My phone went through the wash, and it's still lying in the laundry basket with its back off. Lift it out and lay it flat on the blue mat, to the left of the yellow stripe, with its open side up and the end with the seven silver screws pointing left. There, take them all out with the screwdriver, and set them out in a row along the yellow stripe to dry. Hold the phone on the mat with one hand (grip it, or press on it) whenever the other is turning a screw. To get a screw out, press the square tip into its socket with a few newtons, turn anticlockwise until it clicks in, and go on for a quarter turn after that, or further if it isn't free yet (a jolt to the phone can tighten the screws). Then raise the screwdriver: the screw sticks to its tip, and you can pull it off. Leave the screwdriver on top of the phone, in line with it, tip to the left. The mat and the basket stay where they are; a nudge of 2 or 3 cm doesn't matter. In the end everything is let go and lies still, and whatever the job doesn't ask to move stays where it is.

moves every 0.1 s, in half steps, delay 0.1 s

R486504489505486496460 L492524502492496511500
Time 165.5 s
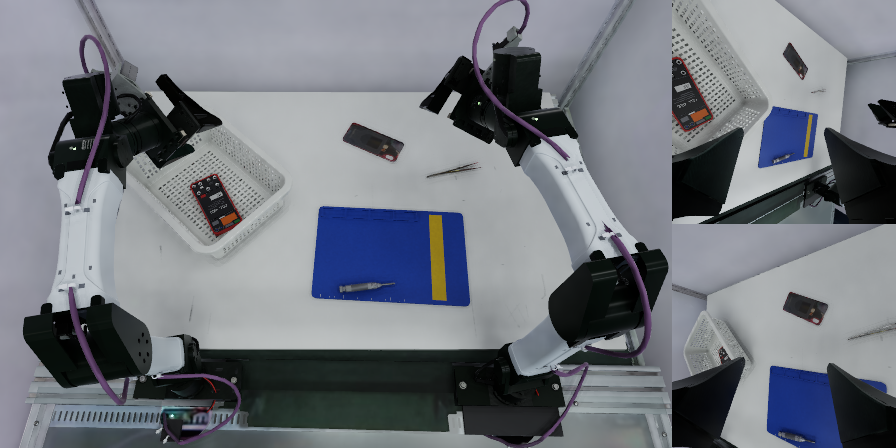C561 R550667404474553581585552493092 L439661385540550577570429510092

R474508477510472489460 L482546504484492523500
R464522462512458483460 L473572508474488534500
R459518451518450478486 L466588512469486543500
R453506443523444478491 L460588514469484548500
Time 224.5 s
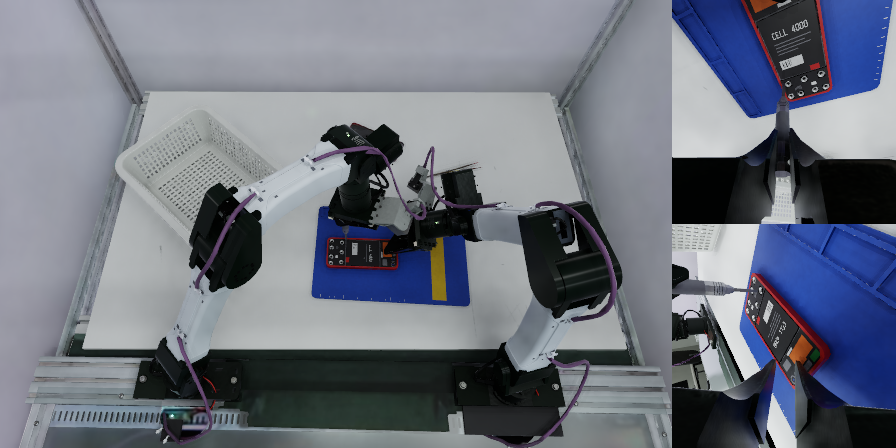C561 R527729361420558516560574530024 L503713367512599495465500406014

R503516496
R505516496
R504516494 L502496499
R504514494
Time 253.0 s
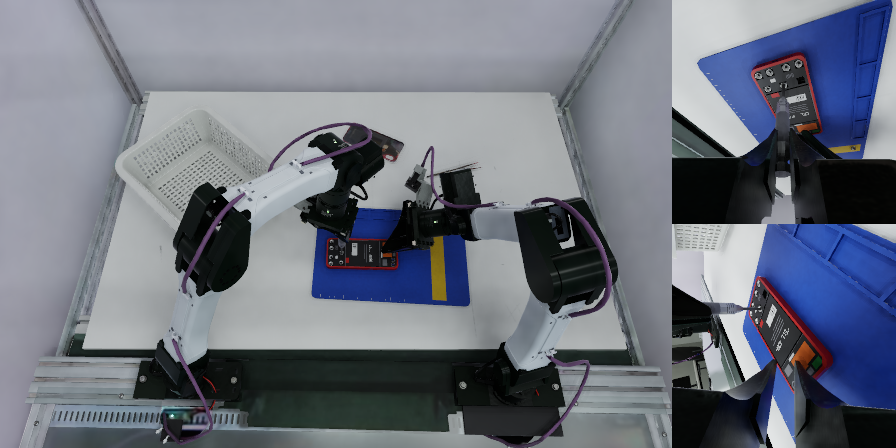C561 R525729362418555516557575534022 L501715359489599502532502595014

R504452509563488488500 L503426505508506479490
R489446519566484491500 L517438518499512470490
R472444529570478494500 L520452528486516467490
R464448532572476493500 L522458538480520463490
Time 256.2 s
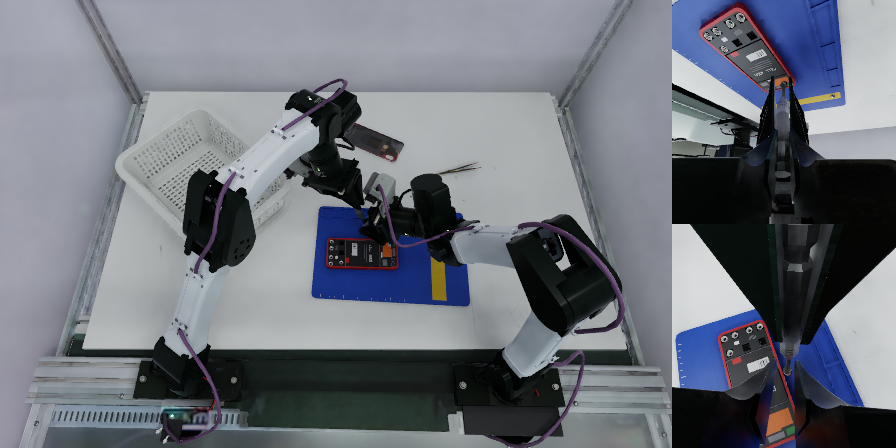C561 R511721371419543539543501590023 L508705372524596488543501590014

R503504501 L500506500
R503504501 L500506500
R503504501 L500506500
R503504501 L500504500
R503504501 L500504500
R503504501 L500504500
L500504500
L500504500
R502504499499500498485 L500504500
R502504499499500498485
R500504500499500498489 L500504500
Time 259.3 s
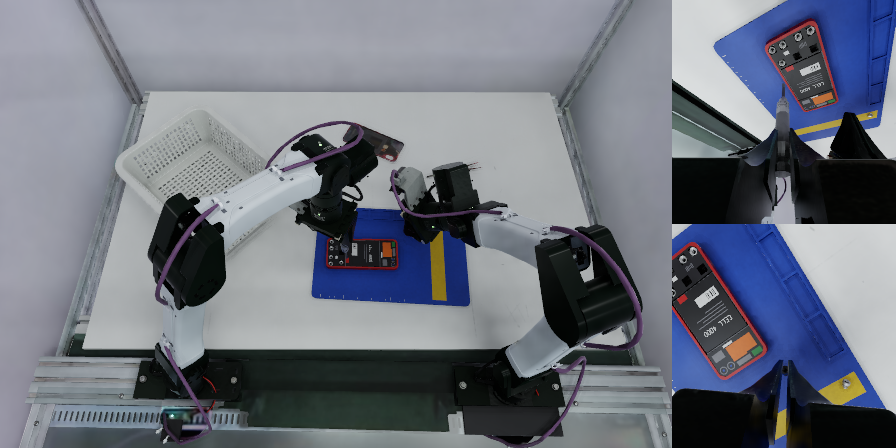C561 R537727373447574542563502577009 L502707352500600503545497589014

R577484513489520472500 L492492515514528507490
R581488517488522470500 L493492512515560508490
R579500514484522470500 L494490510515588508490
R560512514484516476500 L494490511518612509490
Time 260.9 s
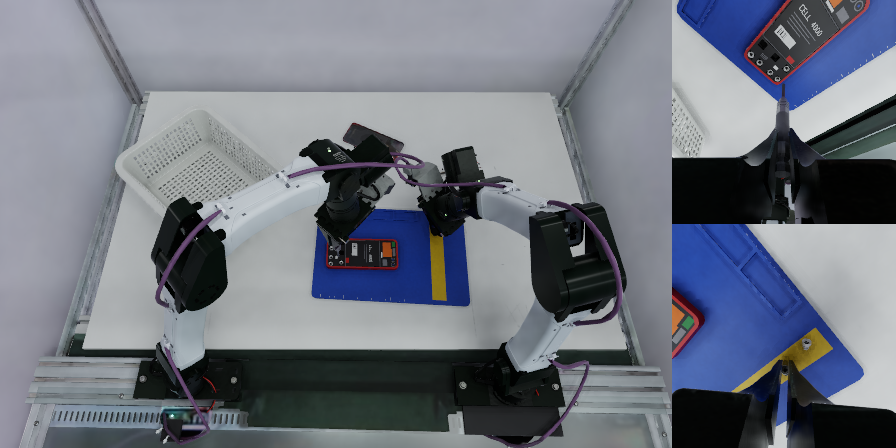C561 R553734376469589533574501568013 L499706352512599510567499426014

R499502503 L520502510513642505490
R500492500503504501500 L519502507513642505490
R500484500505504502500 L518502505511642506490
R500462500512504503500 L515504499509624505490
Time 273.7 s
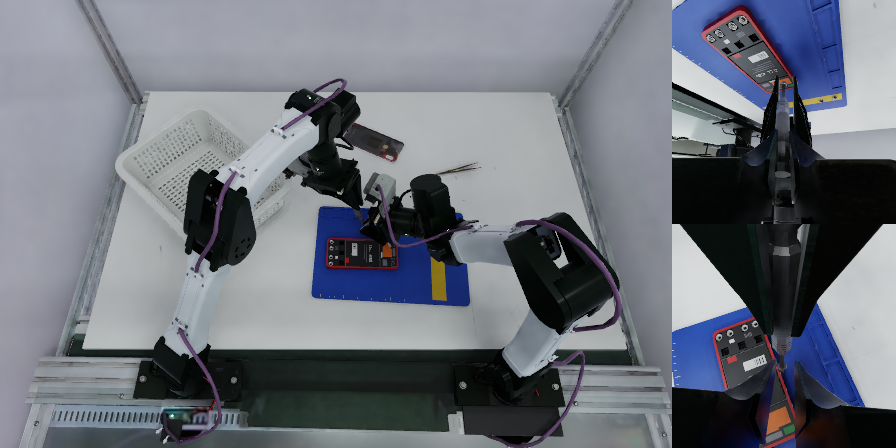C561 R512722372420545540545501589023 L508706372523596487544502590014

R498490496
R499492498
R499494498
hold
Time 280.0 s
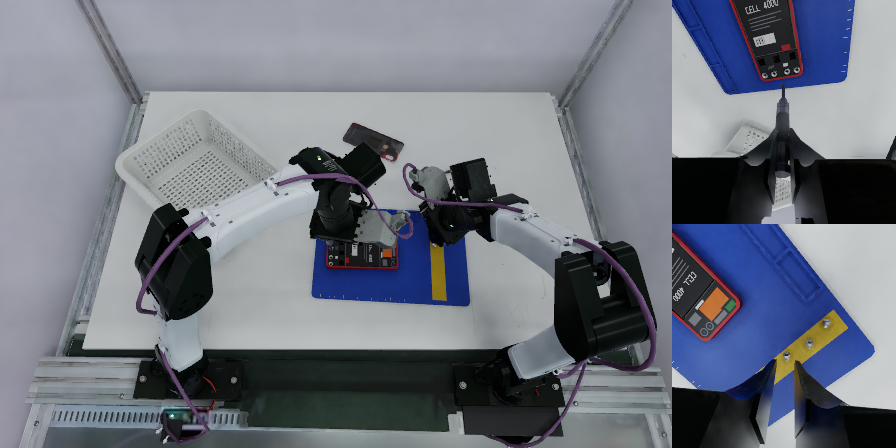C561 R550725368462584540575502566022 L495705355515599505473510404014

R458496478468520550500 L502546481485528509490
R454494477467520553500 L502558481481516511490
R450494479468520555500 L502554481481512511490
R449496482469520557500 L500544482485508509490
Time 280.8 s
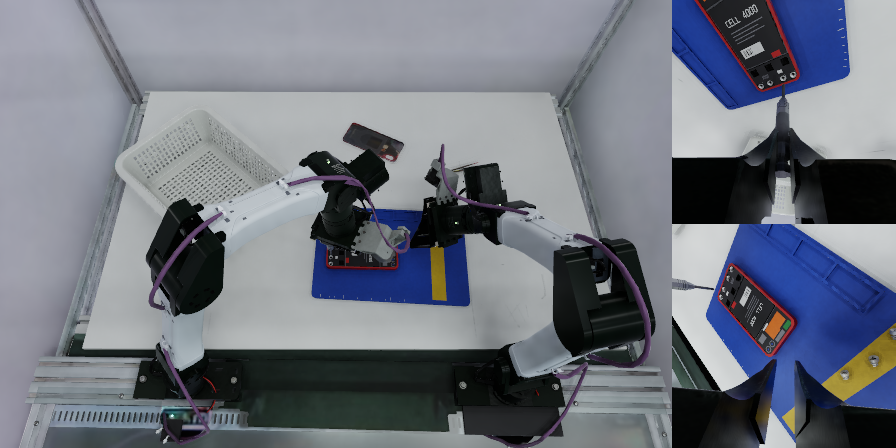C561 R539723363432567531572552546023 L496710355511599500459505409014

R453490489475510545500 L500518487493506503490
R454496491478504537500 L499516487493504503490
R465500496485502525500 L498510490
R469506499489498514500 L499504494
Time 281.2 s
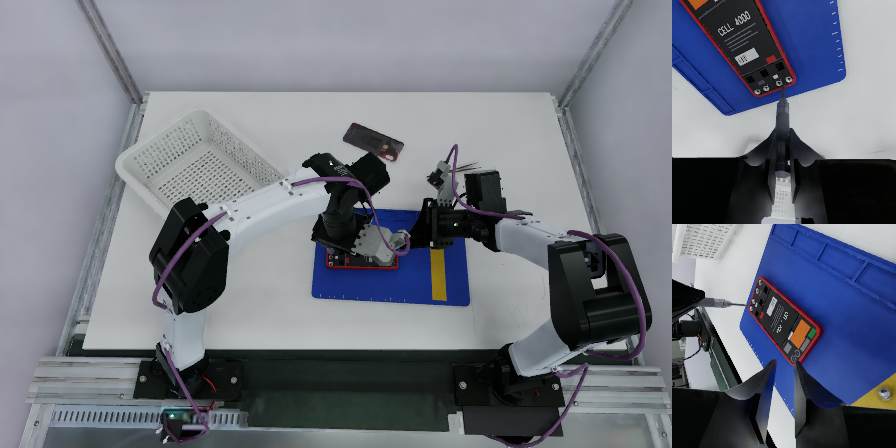C561 R534722361422556529563569536023 L496712354511599497457502410014

R468506502493494508500
R468510506494492505500
R476506509495494504500
R481500516499494503500
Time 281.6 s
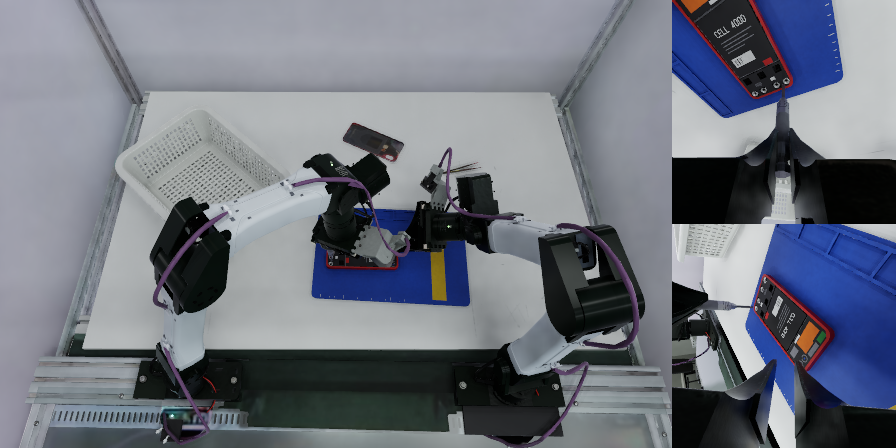C561 R530724360420555524560573533023 L496713353511599496457501410014

R484498517501496502500
R483502515500494500500
R483510510498494496500
R485510511498494496500
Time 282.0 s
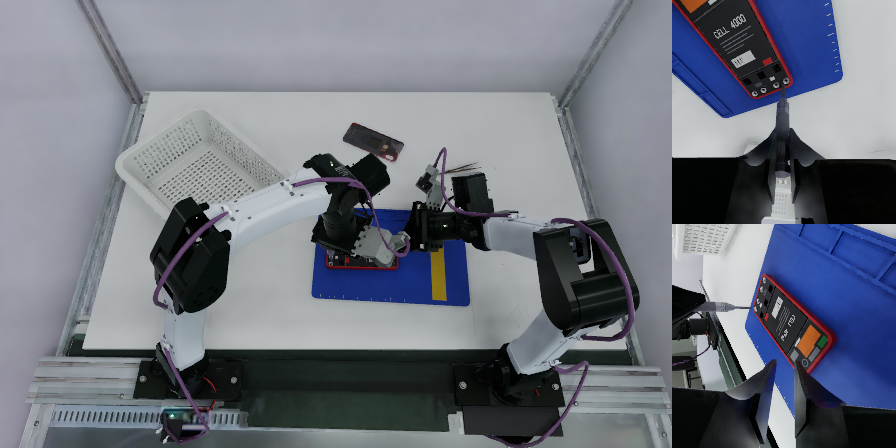C561 R529725360420555522560573533023 L496713353510599495457500410014

R490506511
R494504511
R498502510
R496502511
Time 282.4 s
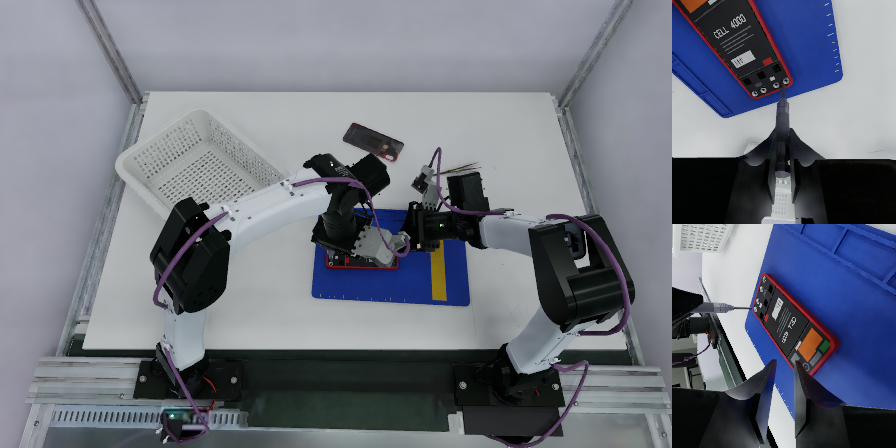C561 R527726360420556520559573533023 L496713353510599495457500410014

R497502512
R498502510
R500504504
R501504502
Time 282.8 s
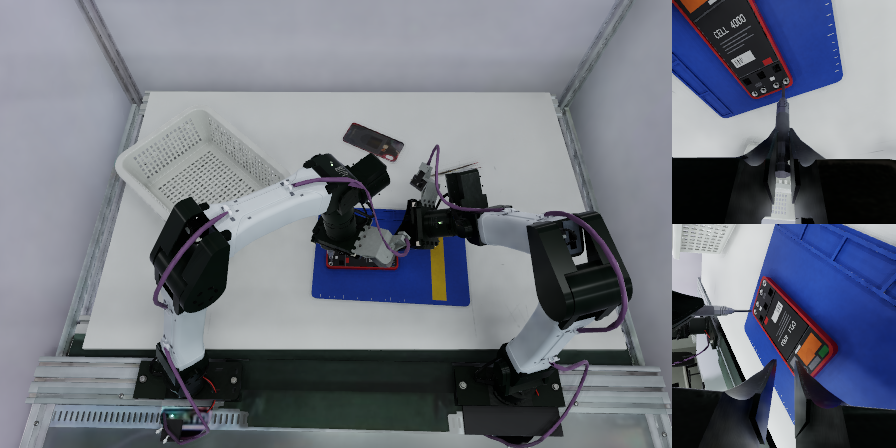C561 R527726361420556520559573534023 L496713353510599495457500410014

hold
hold
hold
hold
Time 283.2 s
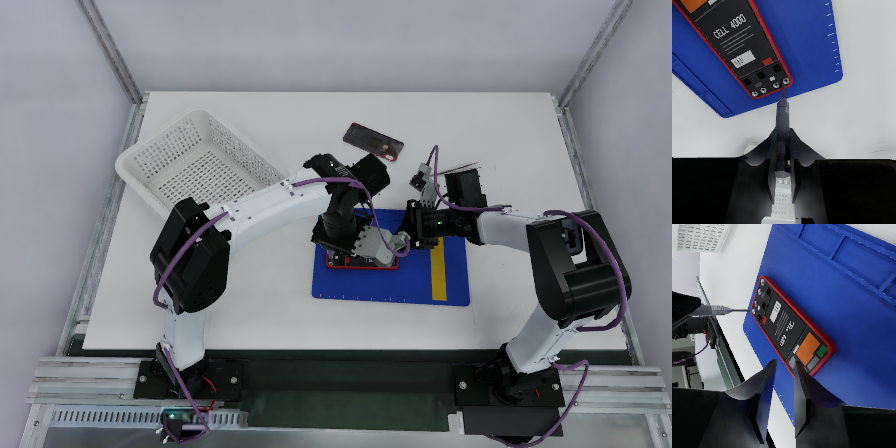C561 R527726361420557520560573534023 L496713353510599495457500410014

hold
R499510503497500499500 L500504500
R498520505493500499500 L500506500
R498526505490500498500 L500510500499500503490
R499530503490500498500 L501512502
R500518500493500499500 L502510504
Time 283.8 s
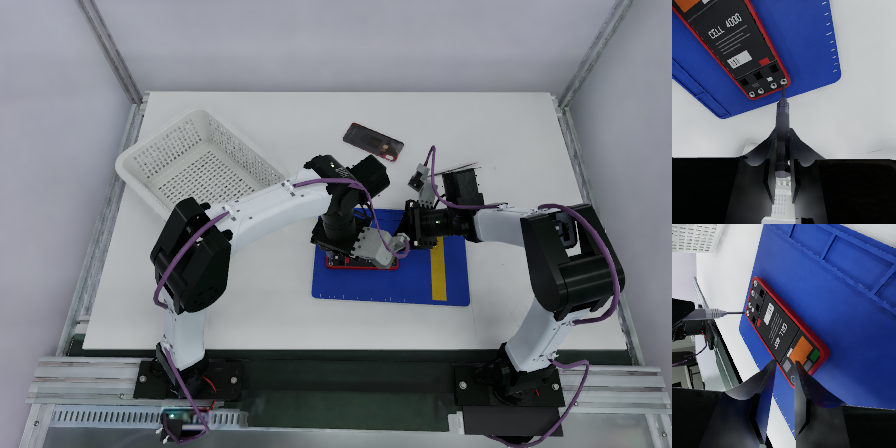C561 R527729362421558518560573532023 L496714352509599494457499410014

R502516499 L502510504499500503490
R503522496493502499500 L504510503
R504522494494502496500 L504510505
R506524493494502496500 L504514503497500504490
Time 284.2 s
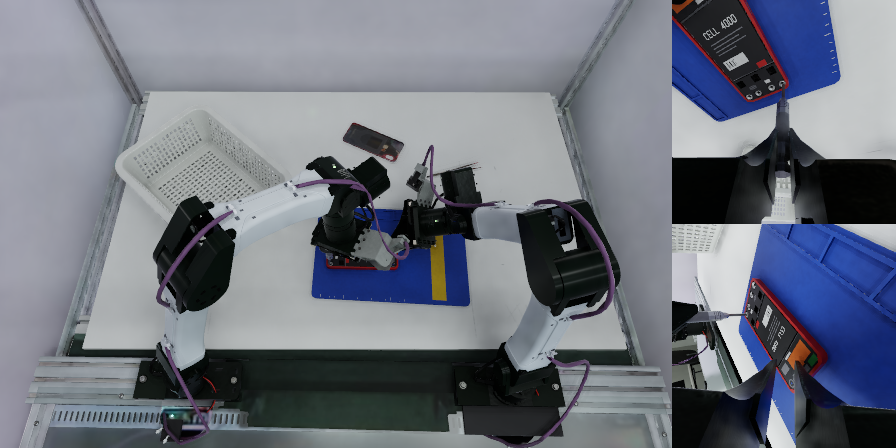C561 R526730363420557517559574532023 L495715352508599494457498410014

R506526490493502494500 L502520504
R508526489493502494500 L501526502496500506490
R508528489493502494500 L501528502496500506490
R508528489493504494500 L501526502496488506490
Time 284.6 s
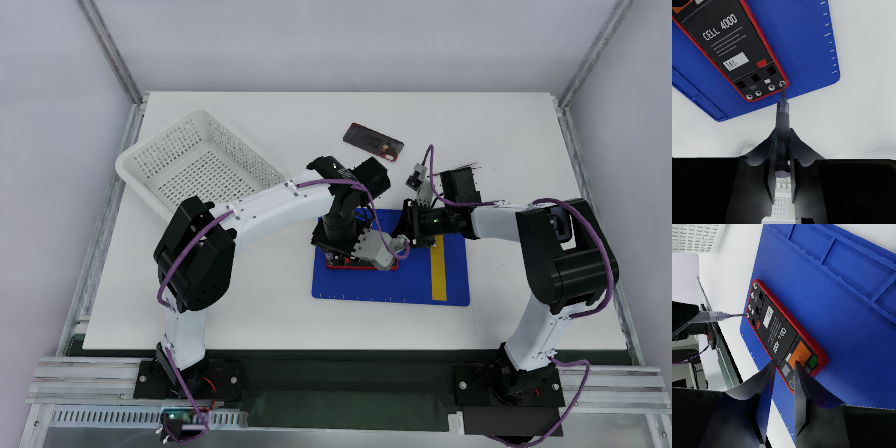C561 R526729363419557516559574532022 L495715352508599493457498410014

R508528489493504494500 L501526502496478506490
R510528489493504494500 L501526502496468506490
R510528489492504493500 L501526502496462506490
R509526487492504493500 L501526502496470506490
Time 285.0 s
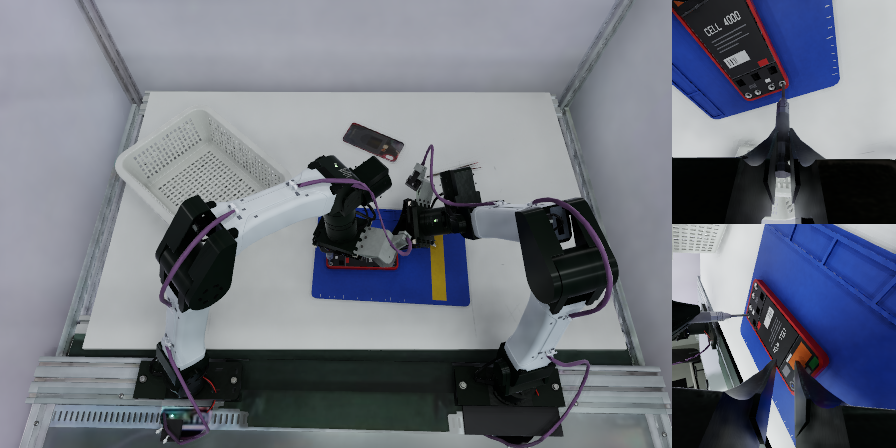C561 R526729363419556516558575532022 L496715352508600494464497407014

R509526487492504493500 L501526502496480506490
R510524489492504493500 L496520500498488505490
R509524487492502493500 L496520500497492504490
R509524487492502493500 L496522500495494504490
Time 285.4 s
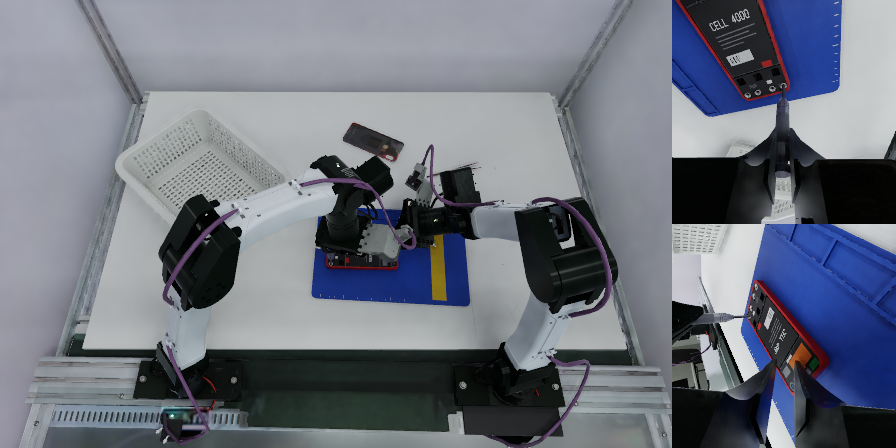C561 R525729363419556516558575531022 L496716353508600495472497404014

R511524486492502493500 L496522500495494504490
R509524487492502493500 L496520500497496504490
R511524486492502493500 L497520499497496504490
R511524486492502493500 L497520499495496504490
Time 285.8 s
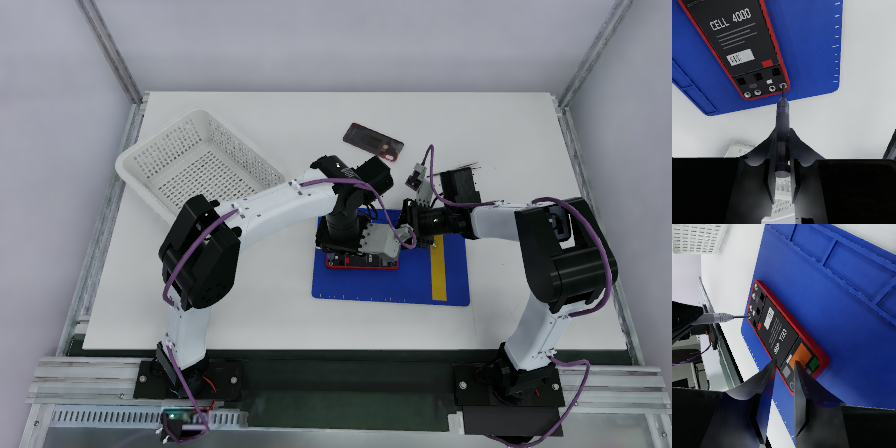C561 R525730363419556516558575531022 L496716353508600495473497404014

R511524486492502493500 L496520500495496504490
R511524486492502493500 L496520500495498504490
R509524487492502493500 L497520499495498504490
R511524486492502493500 L497520499495498504490
R506524490492502493500 L497520499498480505490
R504526494492502493500 L497520499498462505490
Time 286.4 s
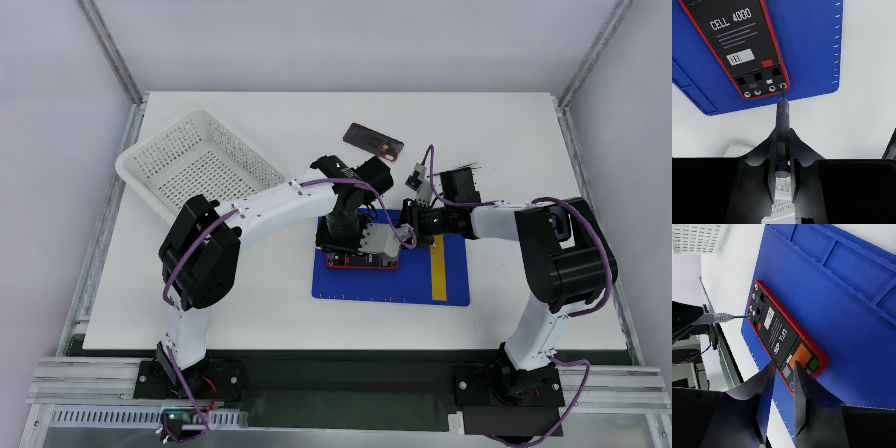C561 R525730363419556516558575531022 L496716353508600495474497404014

R504526494492502493500 L496520502498430505490
R503526496494502492500 L496520502498404505490
R505526496496504491500 L496520502498384505490
R505526497495504489500 L498520501498374505490
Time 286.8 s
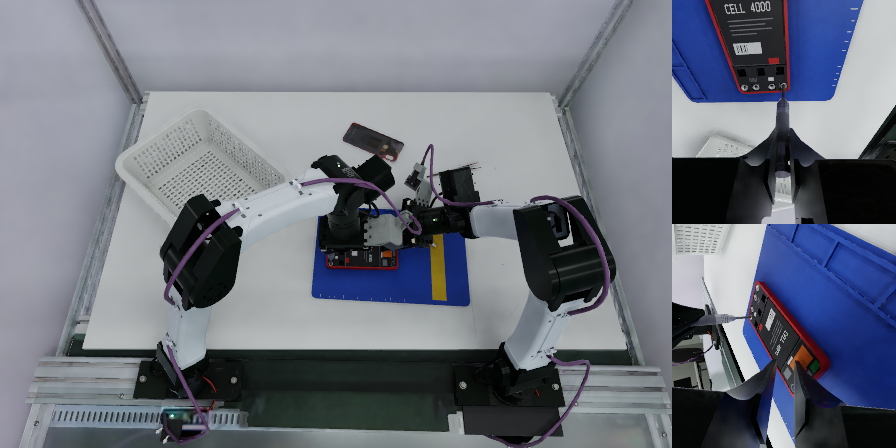C561 R525730363418555515557576531022 L496716353508600499501499400014

R507526497495502489500 L496520502498368505490
R508526494498502490500 L496520502498366505490
R510524493498502490500 L494522501498364505490
R512526492497502488500 L494522501498364505490
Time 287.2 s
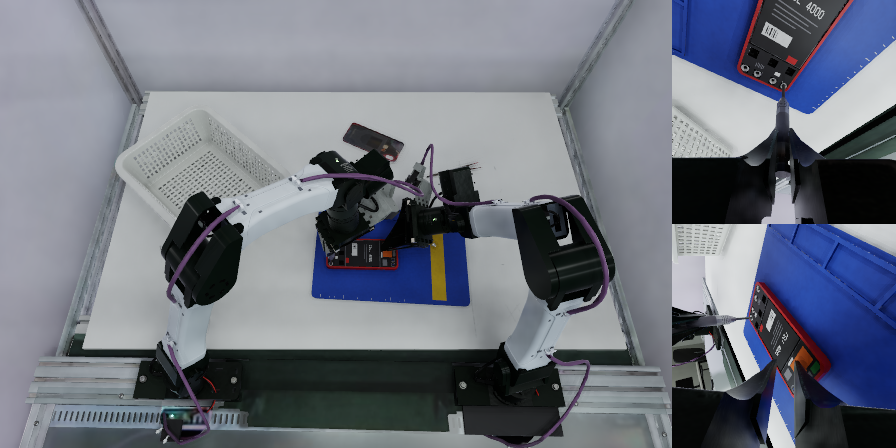C561 R525730364418555515557577530022 L496716353506600504556500417014

R512526492497502488500 L494522501499362507490
R512526492497502488500 L494522501499362507490
R512524492497502488500 L493522499499364507490
R512524492497502488500 L493522499499364507490
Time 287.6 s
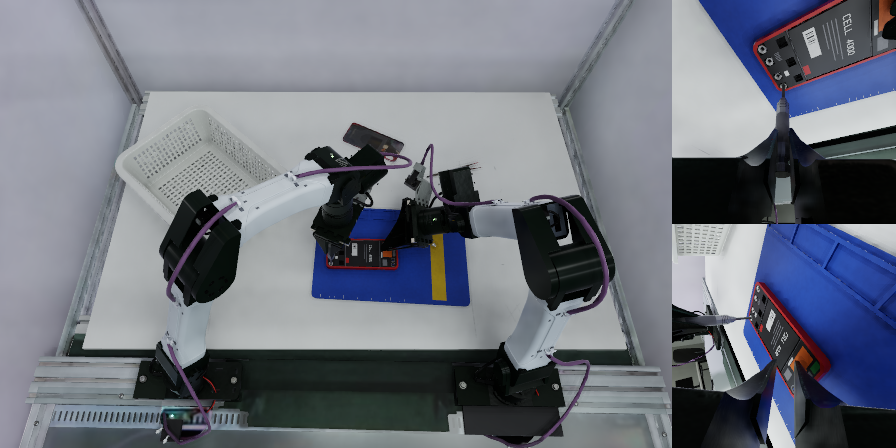C561 R525730364418555515557577530022 L496716353502600508593501464014

R512526492497502488500 L493522499499364507490
R512524492497502488500 L492522497500364509490
R512524492497502488500 L489522496500364509490
R512524492497502488500 L489522494500364509490
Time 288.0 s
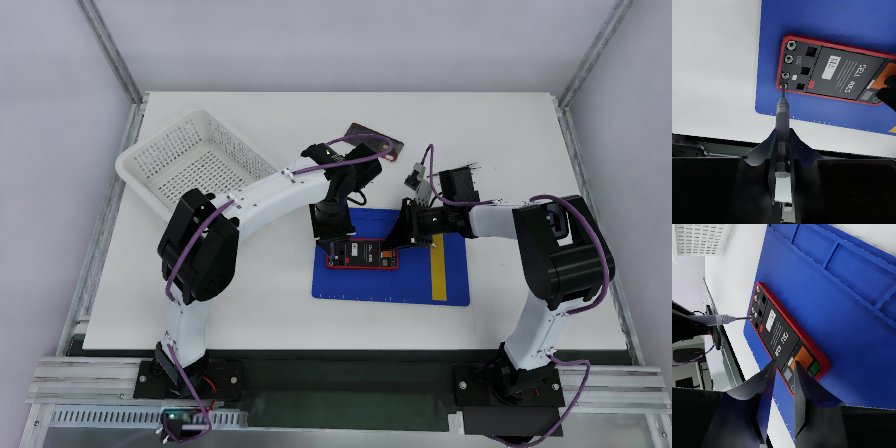C561 R525730364418555515557577530022 L496716353495600508597503524014

R512524492497502488500 L489522494499362507490
R512526492497502488500 L489522494501362506490
R512526492497502488500 L491522495501380506490
R512526492497502488500 L491522495499398507490
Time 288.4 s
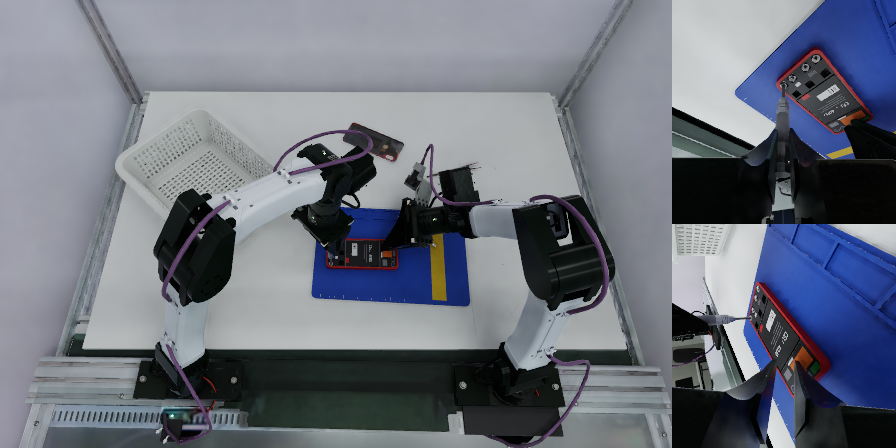C561 R525730364418555515557577530022 L495716353490599505565503576014

R512524492497502488500 L495518498498432505490
R512524492497502488500 L498514501499458503490
R512524492497502488500 L497512499501478502490
R511526490497502488500 L496508500501488502490
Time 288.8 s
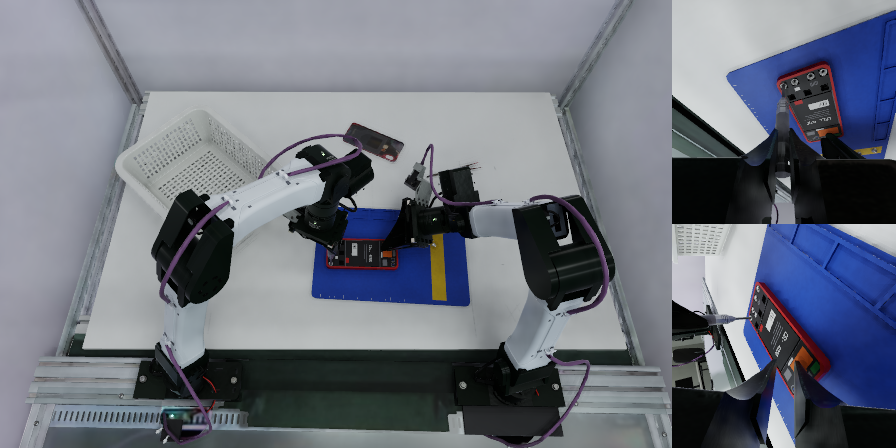C561 R525730364418555515557577530022 L495716352488599502538503593014

R513512494512500488500 L492480497506492495490
R515498495529496486500 L489452492512494488490
R516478492544494486500 L487438491516496486490
R518460491555492485500 L487424491516498483490
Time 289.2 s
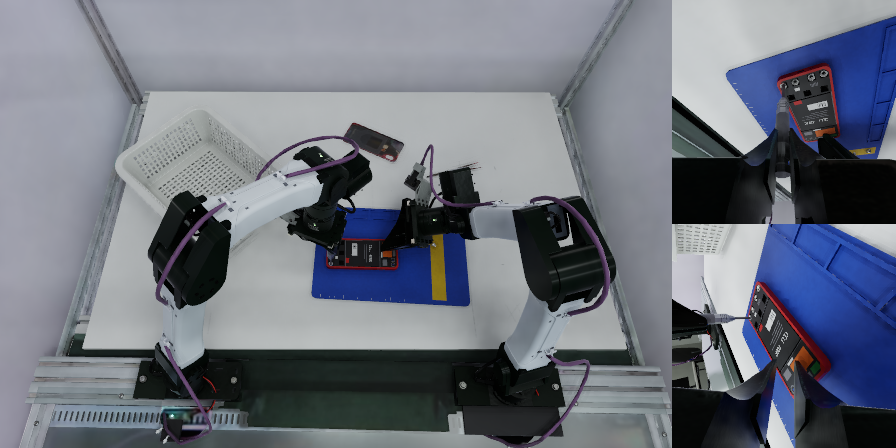C561 R525729363418555517557575534022 L495715352490599503534501594014

R509452500560488487500 L508430512507504477490
R493446514564484490500 L527444529494512469490
R475444527567478493500 L538458548482516466490
R467446533568478494500 L543466564479516466490
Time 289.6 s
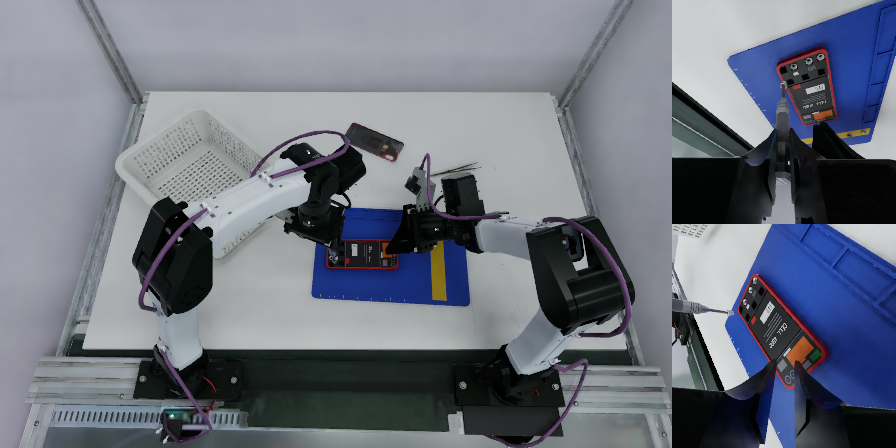C561 R526727362423558526562559552023 L497709352499600503535498594014

R464444537569476496500 L542476566478518466490
R465442539571478495500 L545476558478520466490
R466440540567478497500 L544472557484516470490
R469442537561480498500 L538468553492512473490
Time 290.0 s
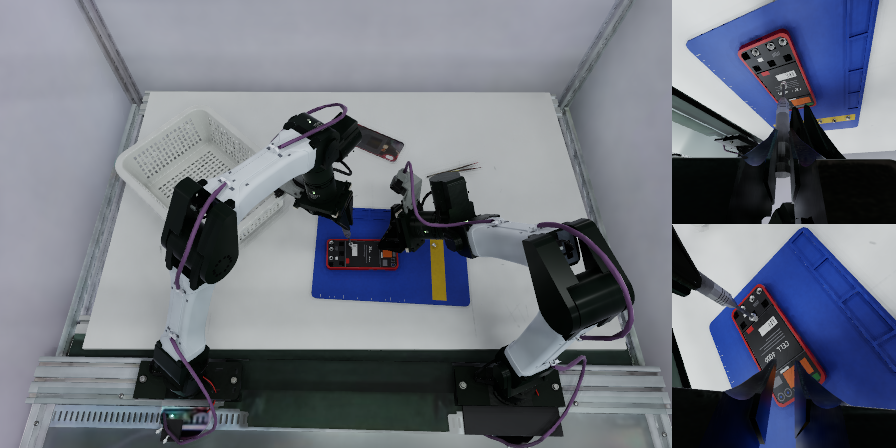C561 R522726365424556531558540571023 L503710364513599491539503592014

R473446532555482500500 L527470543494508478490
R478448528546486503500 L516468530499508483490
R473454526546486503500 L509468518501506488490
R471460523543486502500 L502470508501504493490
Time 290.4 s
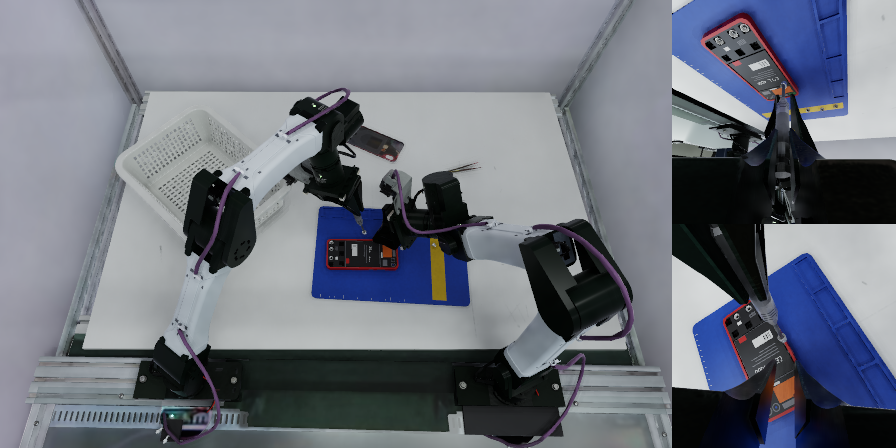C561 R519724368423553536554522581023 L508710371521597487541503591014

R469466519541486503500 L497470504502504495490
R473472517537488503500 L498472505504502494490
R477480513529488504500 L498474505504502494490
R477480508522490505500 L498476505504502494490
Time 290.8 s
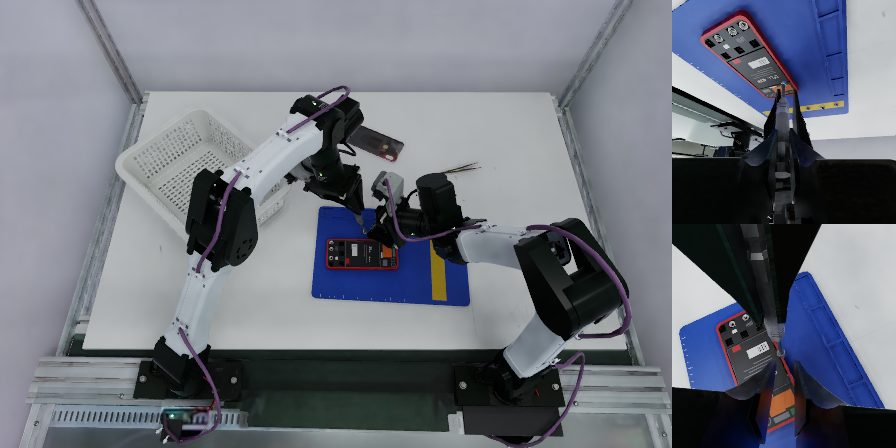C561 R516723370423550539550509586023 L509709371521597486542504591014

R474478506519488507500 L498476505504502494490
R472478502517488508500 L498478505505502496490
R478476501515490508500 L500482504
R484472503513492509500 L501486502
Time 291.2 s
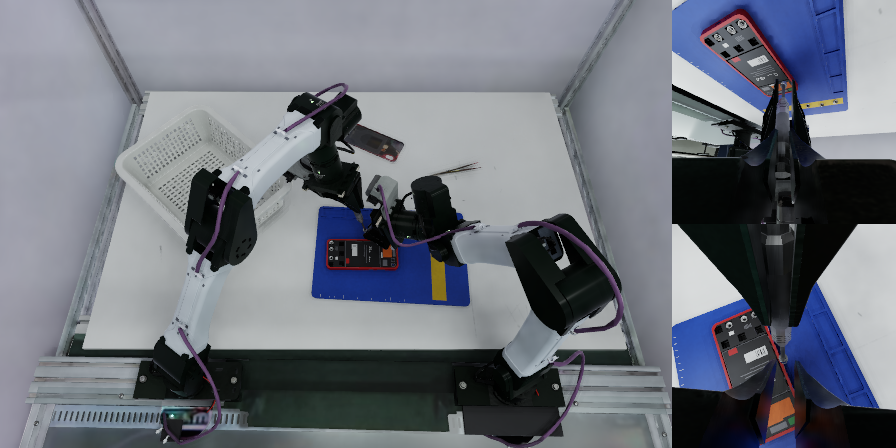C561 R514725370422549539547505588023 L508708372523596486543503590014

R487468506513494509500 L500488500
R488468503511494508500 L500490500
R490470502511494508500 L500490500
R489472501509496509500 L501490502
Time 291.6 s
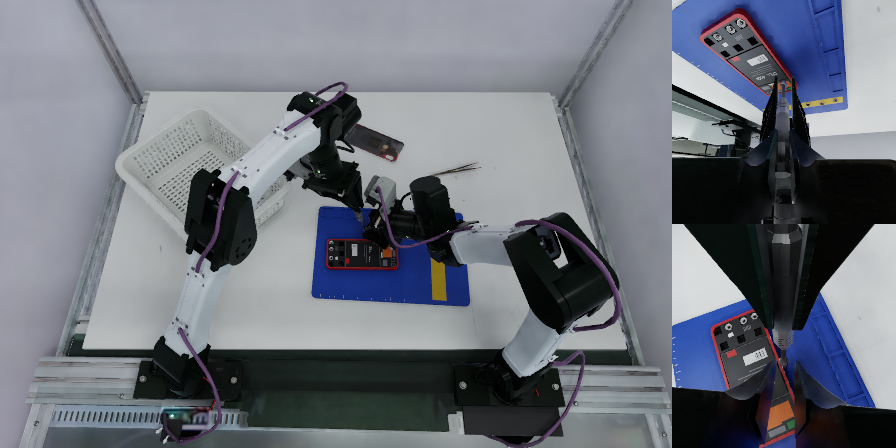C561 R513725371421548539546503589023 L508707372523596486543503590014

R489472501508496507500 L500490500
R491476500505496506500 L501490502
R492478497504496505500 L500492500
R494480496503496505500 L500494500
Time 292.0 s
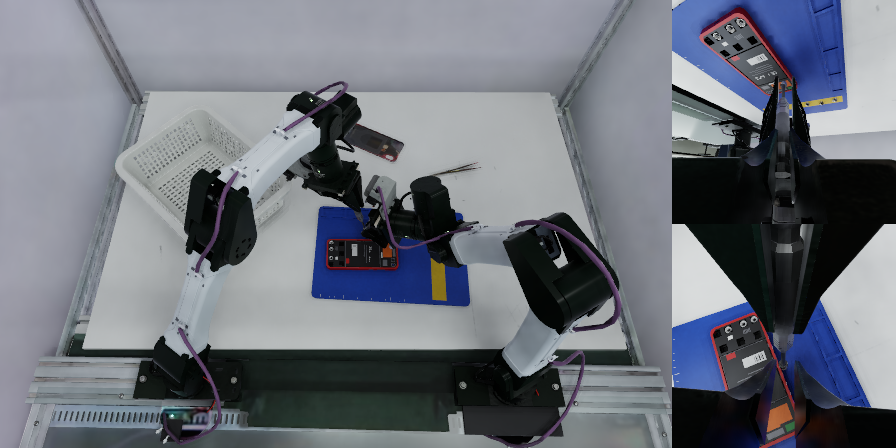C561 R513724371421546539545502589023 L508707372523596486543502590014

R495482498 L500496500
R497488499
hold
L500504500
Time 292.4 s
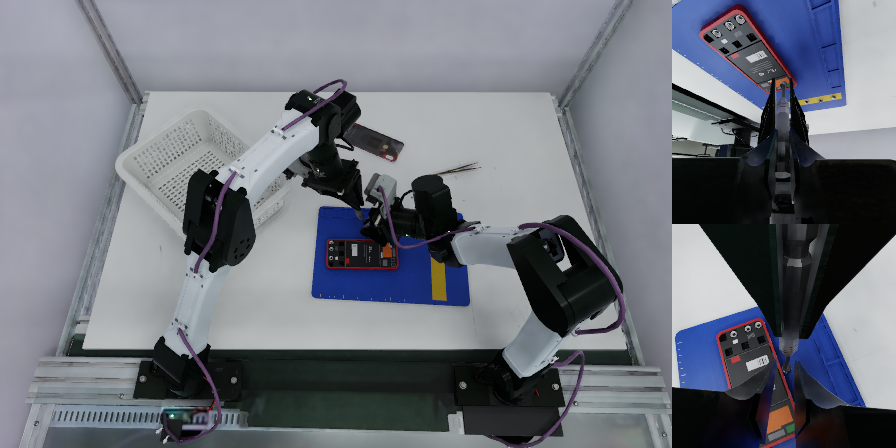C561 R512721371419544539544501590023 L508706372524596487543501590014

L500504500
L500504500
R503504501 L500504500
L500504500
R503504501 L500504500
L500504500
L500504500
L500504500
R503504501499502498485
R501502502499502498485
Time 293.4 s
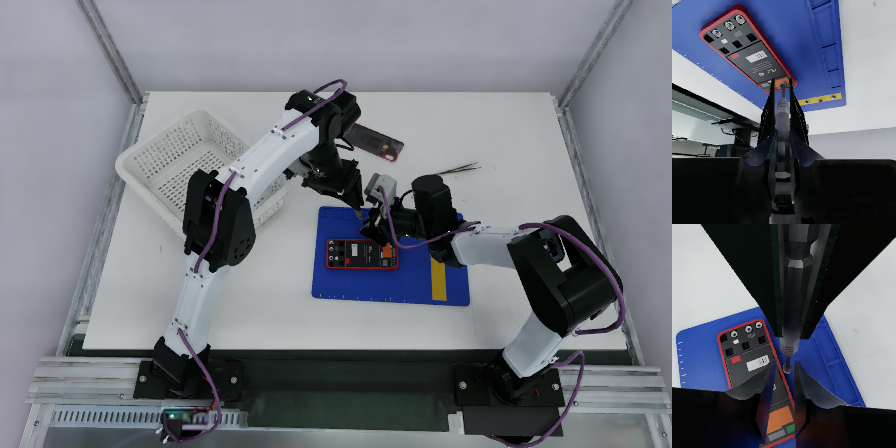C561 R512721371419544539543501590020 L508706372524596487543501590014

R503504501499500498489
R500502500 L501504502
L501504502
L501504502
R502508499 L496498502
R504514498496502497500 L491492504502498499490
R509522496494502496500 L485478505505496496490
R514530496491504495500 L478462504506494495490
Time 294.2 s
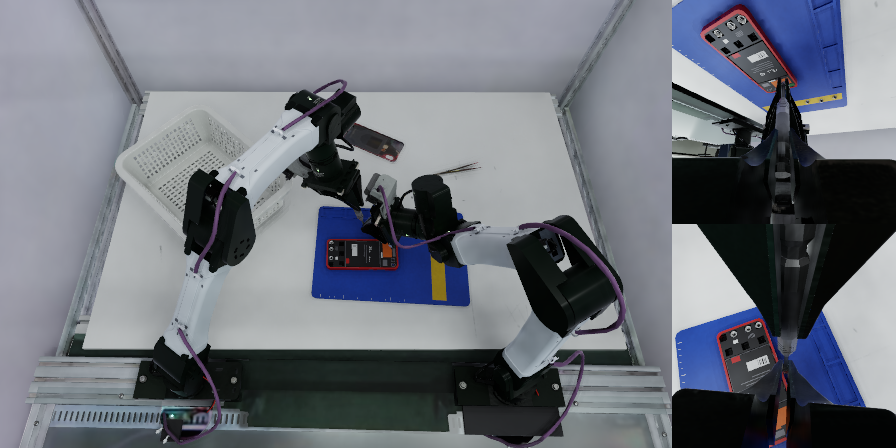C561 R512721371419544539544501590008 L508706372523596487543502590014

R515536495491504495500 L474450506510494493490
R515540491490502494500 L469440506510492493490
R544542486485510483500 L475462499515492504490
R572540479483518473500 L480490490519494513490
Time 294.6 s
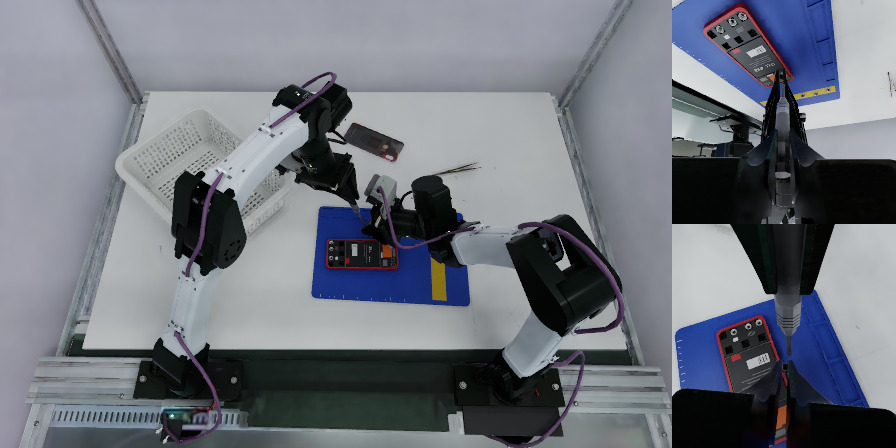C561 R512723370419545538544503590008 L505700373527596492541496591014

R575534480484520470500 L486510489517494516490
R585518478485522467500 L483520484519494522490
R592510479486524467500 L483520477522494523490
R587514479485522467500 L478518477522494523490
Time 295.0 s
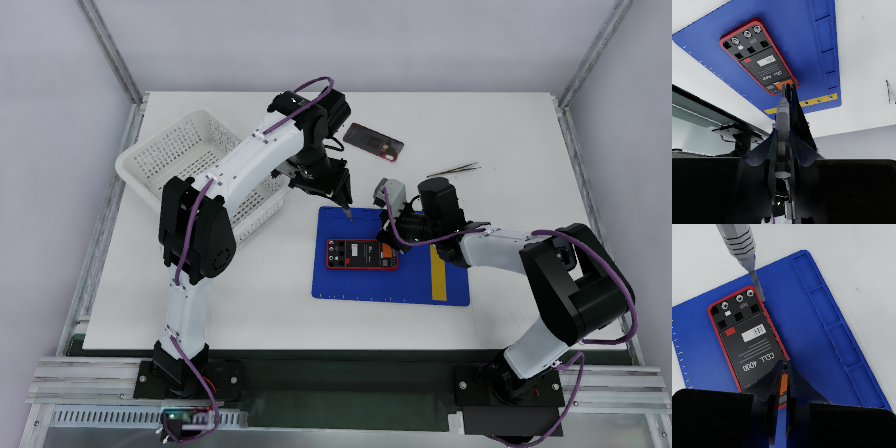C561 R521726368428557540552505586008 L502701369519598498540495591014

R596510479486524465500 L475514465519496522490
R601510479485526463500 L473514457516500524490
R587506483486522467500 L475516461512500521490
R593500485486524467500 L478516466512500521490
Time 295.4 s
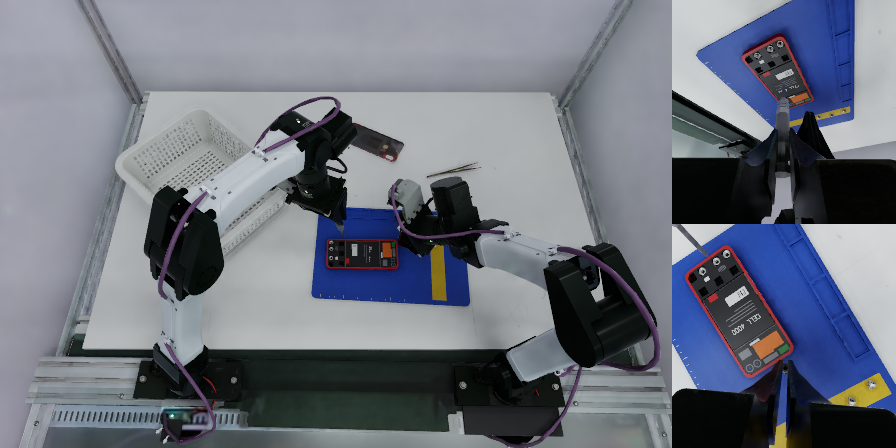C561 R534726365442569543561502579008 L498704361508600503542494591014

R593498485486524465500 L477516475515496522490
R582494490488522470500 L479514483513496518490
R579492494490520469500 L484508494513514514490
R576496493488520470500 L491502504511532510490
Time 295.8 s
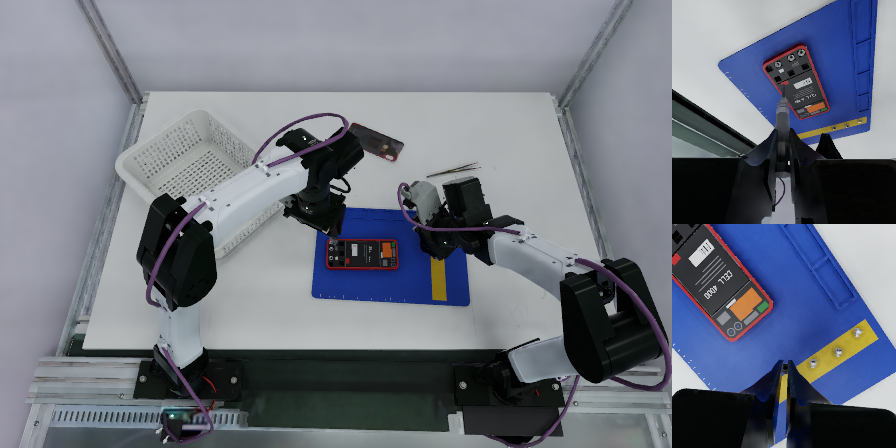C561 R546726362457580542570499572008 L496706356499600507544494590014

R557514500486514476500 L493502508513566509490
R536526505485510483500 L494502507513596509490
R512532512487504491500 L497500508514618511490
R500534513487502495500 L500500509514630511490
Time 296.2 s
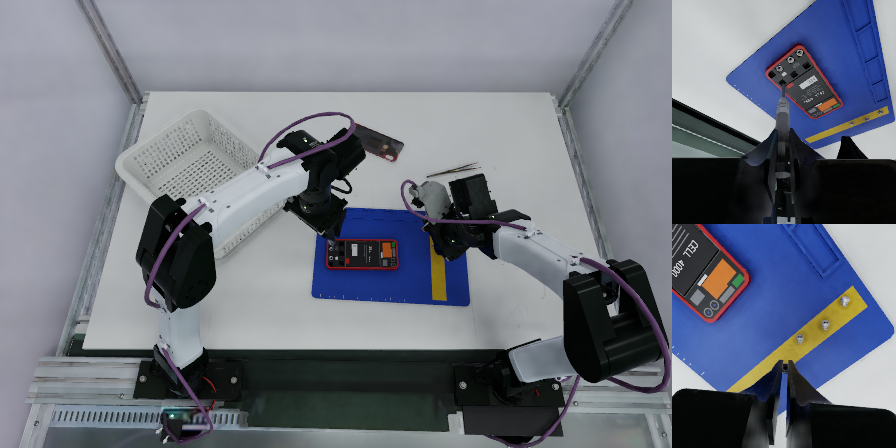C561 R553728361467586539574498567008 L495706356499599510566493575014

R496526515492502497500 L501500511516634510490
R492516517496502500500 L506502513516638510490
R495514518496500500500 L508504512516640510490
R495516518496502500500 L510504513514640511490
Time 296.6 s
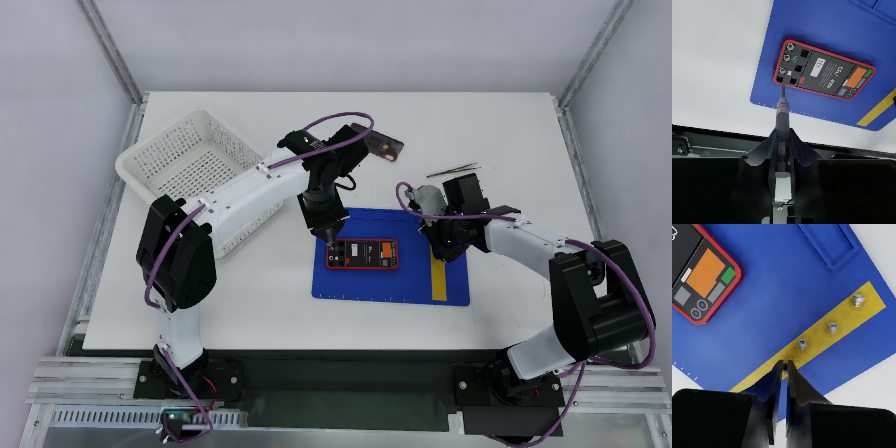C561 R553733361469589533574500567008 L494705355504599514597493524014

R495510518 L512506512513640509490
R496506515 L515508513511640508490
R496506511500500500510 L515510513511640508490
R496506506500500500510 L517512512511640508490
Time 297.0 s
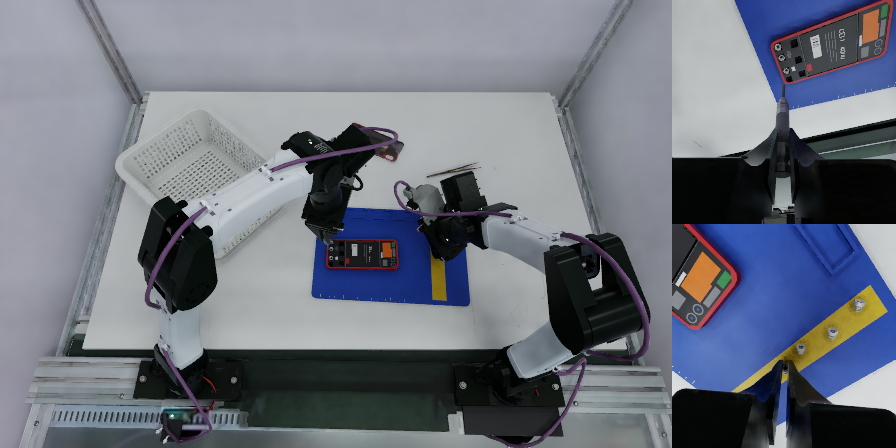C561 R552734361470590532574501567009 L493705355509598515593497462014

R498504505500500500509 L519512511511642508490
R500502504 L520512510511642508490
R502492504505502502500 L518512509510642506490
R501482502508502503500 L518512509508640507490
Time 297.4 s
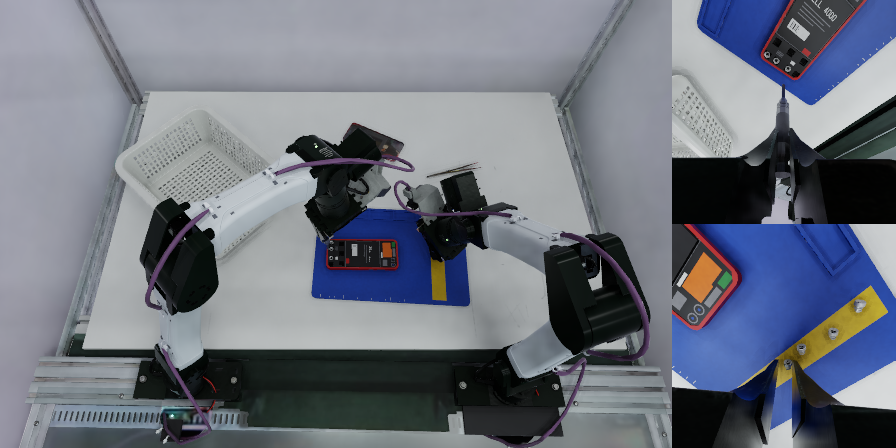C561 R552734361469590532574501567018 L494704356513599511552503415014

R501462502516502506500 L517514508508640507490
R500444500523502507500 L514514502508640507490
R488450497511506519505 L512514497504624509490
R476466496497512532505 L507514492502606508490
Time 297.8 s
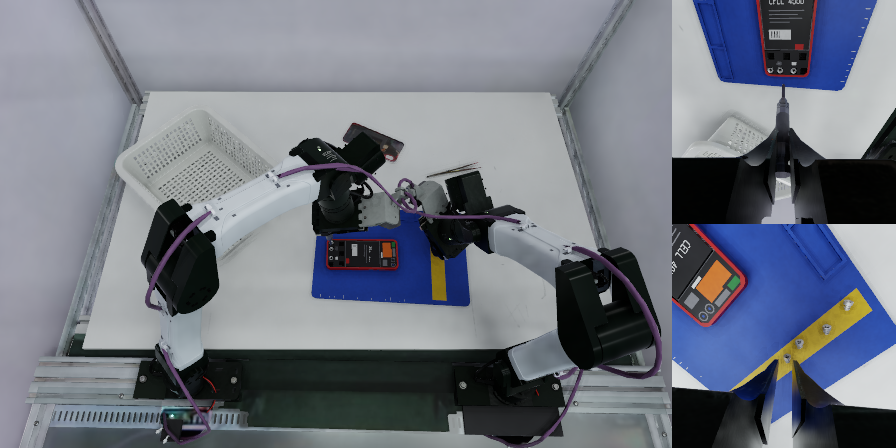C561 R552728362467586539574498567019 L495705357516599507492508401014

R464486495480516542500 L505524491497572508490
R456492496473518550500 L502538490491546509490
R448490502473516555500 L501550488485526509490
R441482510474516558500 L503560488483516510490
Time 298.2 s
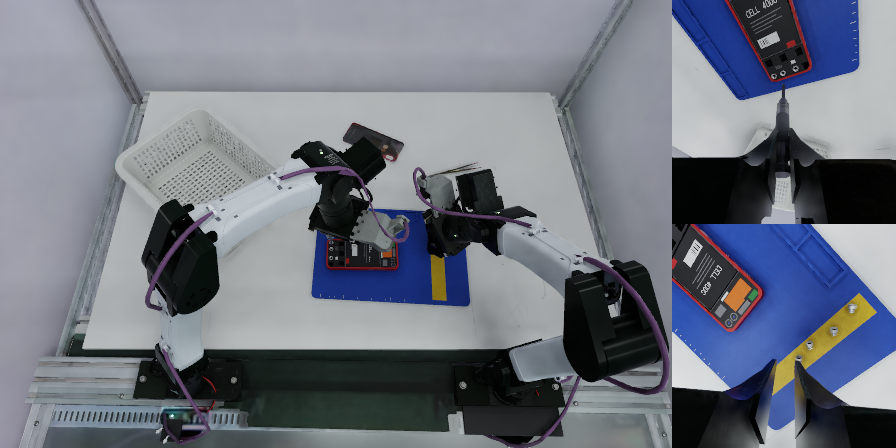C561 R549725361456582537578514561023 L496706358514599503460509409014

R442480512476516558500 L502556486483510510490
R443478509476516558500 L501546488486506509490
R444476509476516558500 L500532487489504505490
R446478508476516558500 L499526489489504505490
